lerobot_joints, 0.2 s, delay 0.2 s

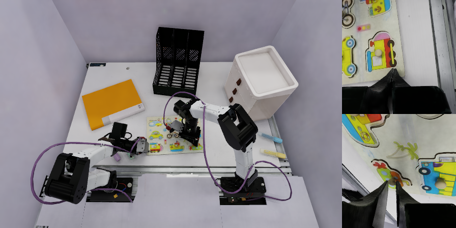R joints 42 115 77 -63 -14 -34, 200 -98 23, -30 6 -95, 91 -27 -31, 12. L joints -14 69 17 -14 55 70, 162 142 25, 4 -85 -52, -99 4 -14, 0. Camera -169 9 957, 51 2 -86, 0 -100 -2
{"right_j1.pos": 41.9, "right_j2.pos": 114.8, "right_j3.pos": 77.1, "right_j4.pos": -62.8, "right_j5.pos": -14.5, "right_j6.pos": -33.9, "right_grip.pos": 14, "left_j1.pos": -13.9, "left_j2.pos": 68.8, "left_j3.pos": 17.3, "left_j4.pos": -13.6, "left_j5.pos": 54.8, "left_j6.pos": 69.9, "left_grip.pos": 0}

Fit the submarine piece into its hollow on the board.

{"right_j1.pos": 42.1, "right_j2.pos": 114.9, "right_j3.pos": 76.9, "right_j4.pos": -62.1, "right_j5.pos": -14.0, "right_j6.pos": -33.7, "right_grip.pos": 43, "left_j1.pos": -13.8, "left_j2.pos": 69.1, "left_j3.pos": 17.0, "left_j4.pos": -15.0, "left_j5.pos": 51.9, "left_j6.pos": 69.6, "left_grip.pos": 0}
